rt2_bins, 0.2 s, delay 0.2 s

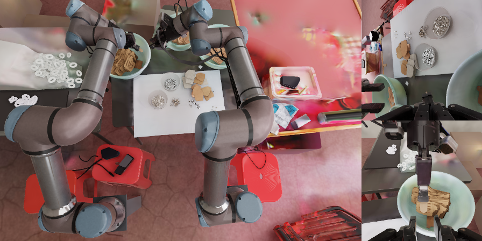R 759 46 273, 9 70 -71, 99 -14 -1, 30. L 770 128 231, -10 -69 -72, 9 71 -70, 1. Camera 108 -6 1108, 29 -6 -95, -8 -100 4

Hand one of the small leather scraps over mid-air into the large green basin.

0 128 128 128 128 128 128 170 134 136 95 145 127 127 255
